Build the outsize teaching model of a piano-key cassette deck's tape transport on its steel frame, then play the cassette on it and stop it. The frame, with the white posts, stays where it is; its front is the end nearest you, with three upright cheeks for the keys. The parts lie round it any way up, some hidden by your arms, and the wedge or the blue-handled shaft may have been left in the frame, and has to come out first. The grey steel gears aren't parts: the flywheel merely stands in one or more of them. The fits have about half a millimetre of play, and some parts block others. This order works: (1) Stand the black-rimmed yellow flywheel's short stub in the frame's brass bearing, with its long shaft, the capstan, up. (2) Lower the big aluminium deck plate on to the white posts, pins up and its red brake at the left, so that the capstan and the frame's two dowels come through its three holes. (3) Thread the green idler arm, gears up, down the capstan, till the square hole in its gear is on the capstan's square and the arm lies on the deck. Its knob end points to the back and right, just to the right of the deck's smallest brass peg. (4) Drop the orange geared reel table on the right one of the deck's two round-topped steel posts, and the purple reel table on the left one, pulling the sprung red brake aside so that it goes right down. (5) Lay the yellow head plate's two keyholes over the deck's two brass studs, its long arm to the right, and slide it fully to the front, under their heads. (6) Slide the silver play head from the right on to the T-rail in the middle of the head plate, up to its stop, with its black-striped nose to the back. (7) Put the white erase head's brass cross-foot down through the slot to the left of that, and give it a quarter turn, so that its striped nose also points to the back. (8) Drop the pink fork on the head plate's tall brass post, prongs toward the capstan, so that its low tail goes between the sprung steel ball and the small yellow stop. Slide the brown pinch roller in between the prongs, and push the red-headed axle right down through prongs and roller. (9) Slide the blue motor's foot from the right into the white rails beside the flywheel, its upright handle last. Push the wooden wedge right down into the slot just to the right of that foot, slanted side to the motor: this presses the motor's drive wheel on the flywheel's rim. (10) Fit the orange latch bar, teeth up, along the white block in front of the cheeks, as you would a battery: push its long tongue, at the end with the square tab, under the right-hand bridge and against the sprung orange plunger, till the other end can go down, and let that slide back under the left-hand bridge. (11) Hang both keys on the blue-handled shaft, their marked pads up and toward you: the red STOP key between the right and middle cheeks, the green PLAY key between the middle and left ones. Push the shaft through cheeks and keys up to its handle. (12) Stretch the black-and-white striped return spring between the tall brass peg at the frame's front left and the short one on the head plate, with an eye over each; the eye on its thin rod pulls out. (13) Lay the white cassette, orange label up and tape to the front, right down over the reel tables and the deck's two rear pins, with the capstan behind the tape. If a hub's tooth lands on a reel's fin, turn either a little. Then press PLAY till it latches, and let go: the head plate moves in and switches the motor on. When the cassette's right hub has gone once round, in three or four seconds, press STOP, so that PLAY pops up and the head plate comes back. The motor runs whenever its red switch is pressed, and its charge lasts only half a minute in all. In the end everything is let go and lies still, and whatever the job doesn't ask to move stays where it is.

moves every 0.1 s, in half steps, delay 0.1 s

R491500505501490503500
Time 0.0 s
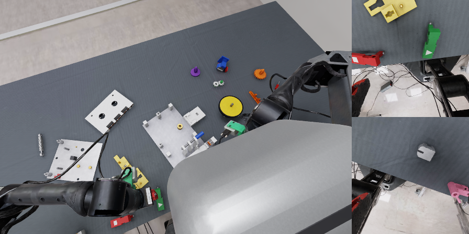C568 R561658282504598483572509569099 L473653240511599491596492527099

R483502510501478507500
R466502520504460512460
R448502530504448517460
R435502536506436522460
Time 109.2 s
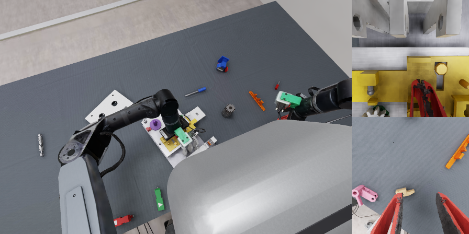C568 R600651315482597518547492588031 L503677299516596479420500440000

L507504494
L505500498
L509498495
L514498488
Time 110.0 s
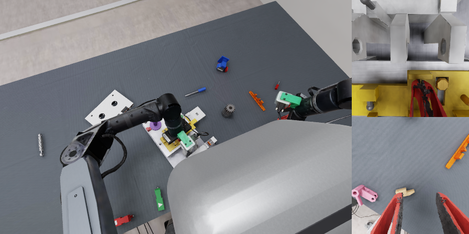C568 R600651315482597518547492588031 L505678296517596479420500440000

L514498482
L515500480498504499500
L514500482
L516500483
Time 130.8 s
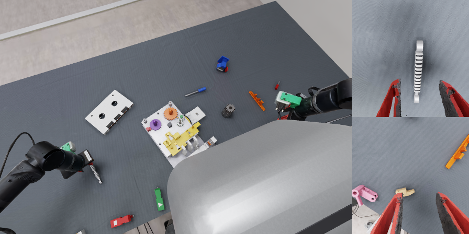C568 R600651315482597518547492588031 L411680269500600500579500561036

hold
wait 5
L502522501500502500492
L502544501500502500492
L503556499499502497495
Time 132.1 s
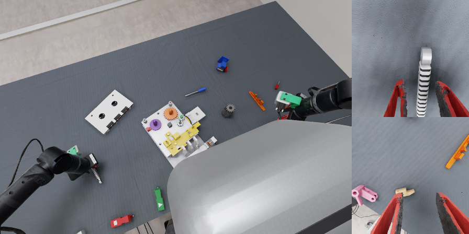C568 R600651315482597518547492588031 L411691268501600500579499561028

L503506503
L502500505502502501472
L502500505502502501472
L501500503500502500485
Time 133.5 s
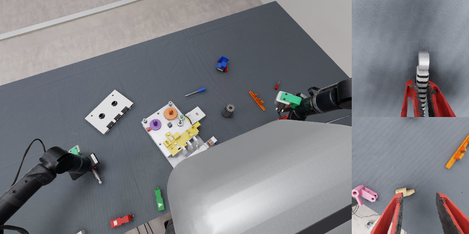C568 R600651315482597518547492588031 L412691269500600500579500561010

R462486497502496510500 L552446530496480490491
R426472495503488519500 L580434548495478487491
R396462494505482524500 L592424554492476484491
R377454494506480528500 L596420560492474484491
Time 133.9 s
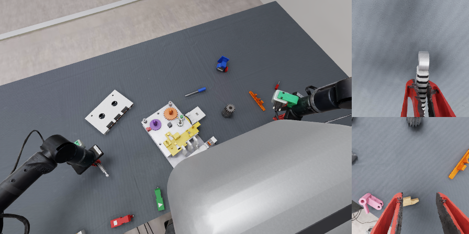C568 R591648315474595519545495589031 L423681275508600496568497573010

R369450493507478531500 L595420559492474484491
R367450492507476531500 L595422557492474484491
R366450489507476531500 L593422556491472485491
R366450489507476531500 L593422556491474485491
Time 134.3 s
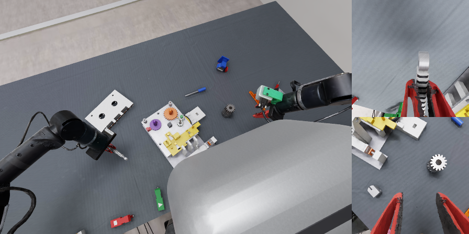C568 R568639314453586517536501593031 L442665285522597493550495586010

R366450488507474531500 L595420557492474484491
R368450488507476531500 L595420557492472484491
R368452490507478531500 L595422557492472484491
R368452488505476530500 L595422557494472484491
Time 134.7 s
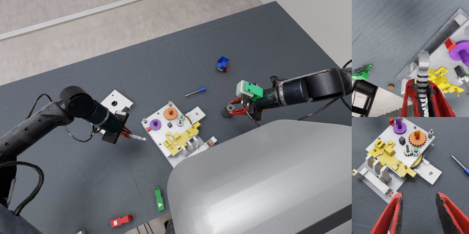C568 R543629313433573513522503597031 L461650296534594492530497595010

R368454484505476530500 L596420555494472484491
R372456485506478528500 L590426550493476486491
R373458482506478528500 L582432547493478486491
R394474484502482520500 L562450534494482489491
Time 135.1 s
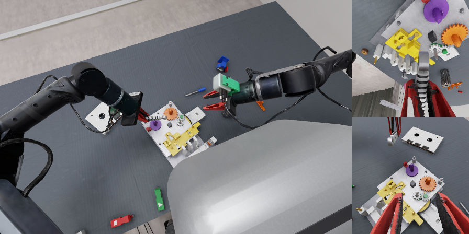C568 R519619312418556507509501600031 L479636306545589495510501599010

R416492482501486513500 L542464524497488492491
R438508487500492506500 L519480512499494497491
R453518489 L507490505
R473516491 L499496502
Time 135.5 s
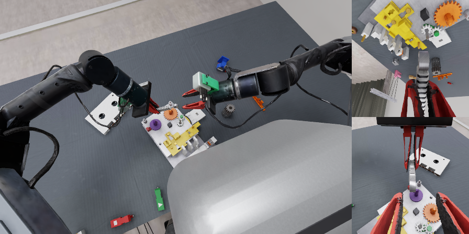C568 R504617311413549502502500600031 L486630310549587496503503600010

R488510493
R496506498
R498504499
R498504499
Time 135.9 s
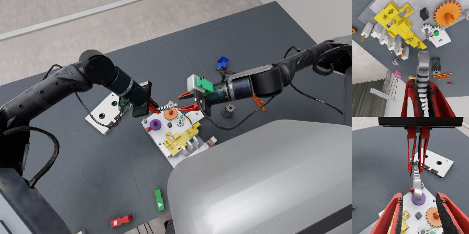C568 R502618310413549501501500600031 L486630310549587496503503600010

R498504499
hold
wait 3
R487510501502500501493
R473518502503500499493
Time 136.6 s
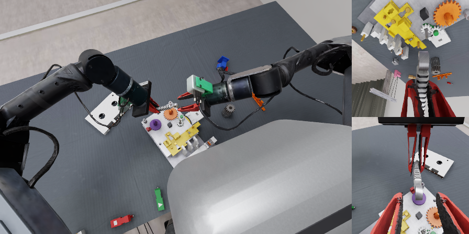C568 R501618310413549501501500600030 L486630310549587496503503600010

R465524496503498499500
R459524494
R462522493
R466520492
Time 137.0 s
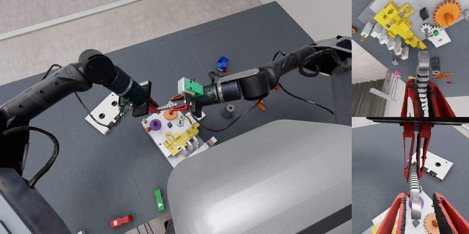C568 R495622311413549502501498600025 L486630310549587496503503600010

R474514494
R480512496
R490506498
R497504497
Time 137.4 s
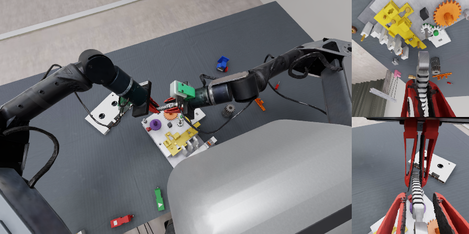C568 R491625311413549501501498600025 L486630310549587496503503600010

R501500498501500498475
R501500498501500498475
R499498497502500501488
R500498500502500501491
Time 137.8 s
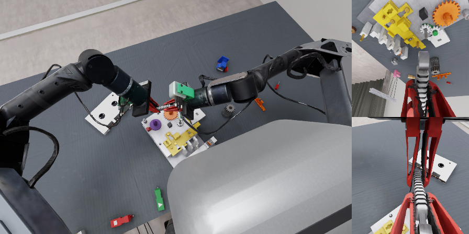C568 R490625310413549501501499600010 L486630311549587497503502600010

R500500500502500501491
R500500500500500500491
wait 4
L500500500498500499514
L500500500498500499512
L500500500500500500509
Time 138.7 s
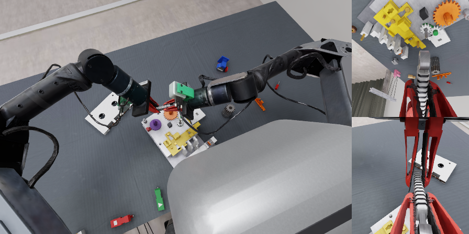C568 R490625311413549502501498600010 L486630310550587496502503600016

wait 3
L490488502
L484474502
L472456504
L465446505
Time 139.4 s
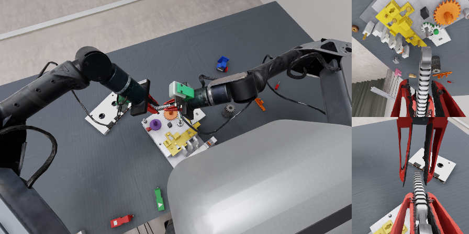C568 R490625311413549502501498600010 L485627310550587495503503600021

L465446505
L471452503
L482472501
L490490502
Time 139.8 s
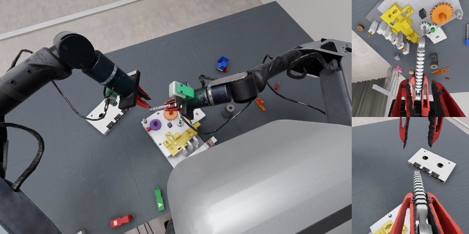C568 R490625311413549502501498600010 L480617311549587496503503600021

hold
hold
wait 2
R505498498512496503491
R512496496523494503491
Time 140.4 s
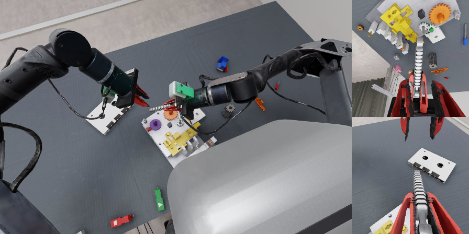C568 R490625311413549502501497600010 L479617311549587496503503600021

R524494490539488505491
R532494492553486509491
R541494489564482512491
R547494485571480512491
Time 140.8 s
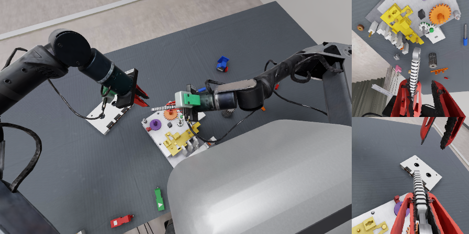C568 R494622309409541508492464593010 L479617311549587496503503600021

R551496487570482514491
R551496487570482514491
R551500487571482512491 L516488494499500497500
R551498487571480512491 L533476488496502494500
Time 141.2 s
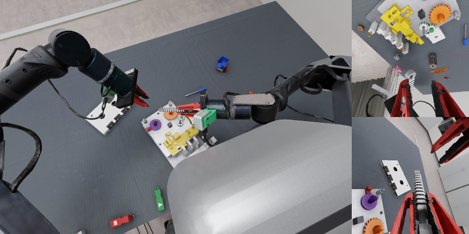C568 R502619306404525512486420559009 L479617311550587496503503600021

R548500490561484510491 L560456482494504489515
R544502492553488509491 L579444477491506485515
R531502493536490506491 L578460479492508488508
R523504497524494504491 L563480483495506491500
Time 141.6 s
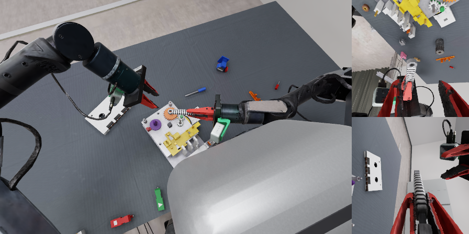C568 R509618303401512508489402518009 L489608308557582491504508600035

R513504501513498501491 L547508487
R507504503 L537524489
R504502502 L523520492
L512510496
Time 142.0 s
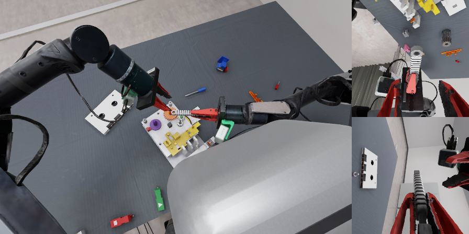C568 R511618302401511507490401510009 L497609305560579488506510599035

L506502500
L506500500
L506500500
L506500500
L504500500
hold
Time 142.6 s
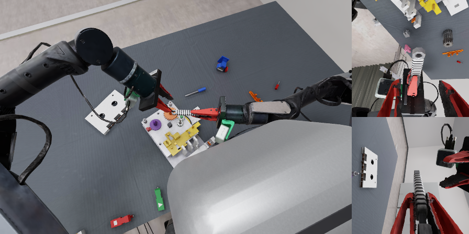C568 R511618303401511507490401509009 L498610305560579488507510599035

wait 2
L512510498499502502495
L522522494501502503495
L529532493
L530536491
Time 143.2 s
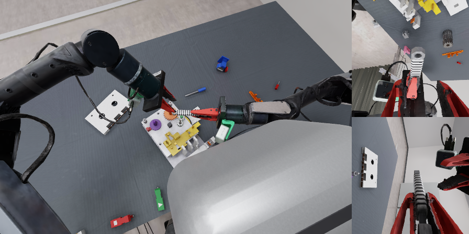C568 R511618303401511507490401509009 L500612305558580489507509599031

L525532493
L523528492
L515524495
L510518496
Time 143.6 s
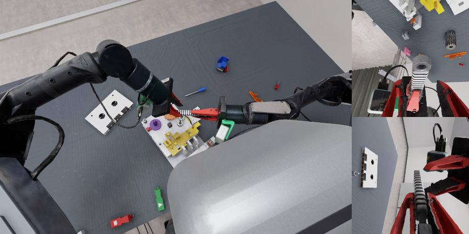C568 R511618303401511507490401509009 L505618304558580489507509599031

L505510498
L503504499
L501502498500500500469
L501504498500500500469
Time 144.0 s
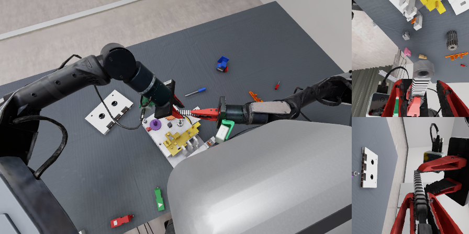C568 R511618303401511507490401509009 L506619304558580488507509599024

L500502500498500499483
L500502500498500499485
L500502500500500500485
L501502498500500500485
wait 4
R498500499500500500514
R498500499500500500512
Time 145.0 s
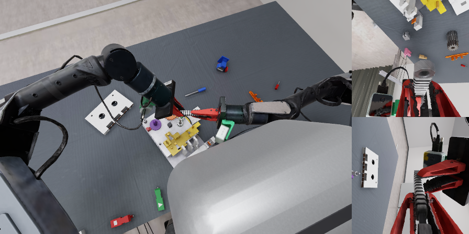C568 R511618303401511507490401510010 L506620303558580488508509599015

R500500500500500500509
hold
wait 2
R515498500
R530496500
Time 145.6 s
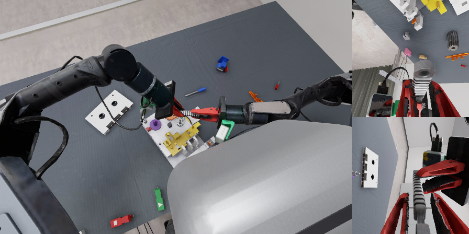C568 R511618303401511507490401510020 L506620303558580488507510599015

R553496498
R565496501
R566498502
R561500504
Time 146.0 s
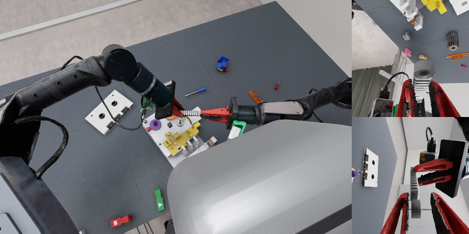C568 R520616301401510506491401509020 L506620303558580488507510599015

R538502503
R518504503
R506502500
hold
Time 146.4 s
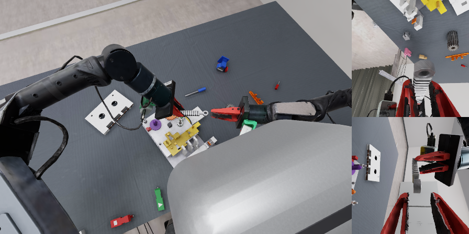C568 R526617302401511507490401509020 L506620303558580488507510599015

hold
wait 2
R510518496499508493500 L497520492502510501490
R521536491497514486500 L496538483504520502490
R539572484494522467539 L493576465506538502490
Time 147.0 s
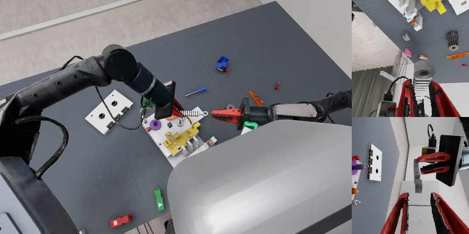C568 R527618301401513510488401509020 L506621303558581487511508599015

R554598479493526449539 L492600451507550503490
R562612470491516433525 L493618443507556503490
R562614465491506423506 L493622439509560504490
R554600468492490421500 L493622439509560504490
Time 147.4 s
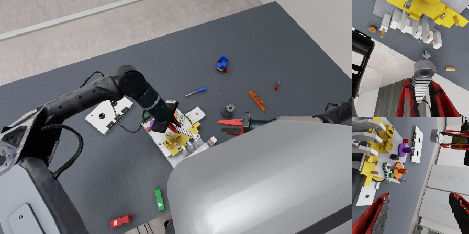C568 R539639298417552523452414518058 L503641295549584475544502590015

R542584468492472425500 L495620439507560503490
R534574480492462432500 L497602451506550502490
R533574488491456433500 L502584460504538502490
R529572488485448437500 L503558477502522501490
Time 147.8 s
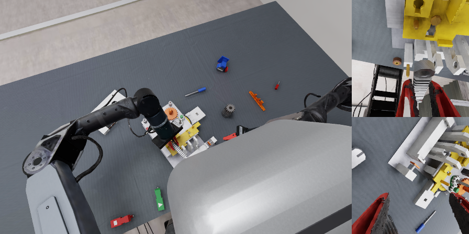C568 R552659291454589505412454510059 L501663285535587464574499568015

R528572486481444442500 L503542488500510500490
R522562488481448451500 L502522494
R520556482478452458500 L501508498
R513542484482464471500
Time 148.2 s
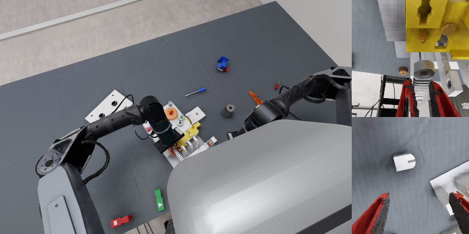C568 R560672289494599484403490478059 L501670282532587462578498563015

R507532488487476479500
R503516493494488489500
R497506497497496497500
hold
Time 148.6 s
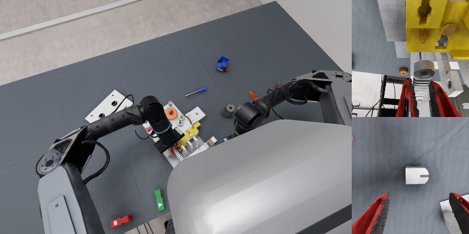C568 R562677287508597477406500465059 L501670282532587462578498562015

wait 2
L500506500
L499508502
L500510500
L500508500499498502490
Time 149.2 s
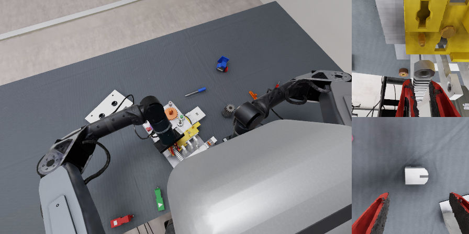C568 R561677287508597477407500464059 L501671283532587462579498562015

L501508498
L501508498
L500514500
L498518499
L497516503502500501490
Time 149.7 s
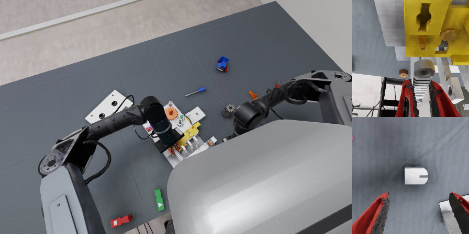C568 R561677287508597477407500464059 L501672283531587462578499562015

L494510508
L492508510504500502490
L488508512
L488510512505498504490
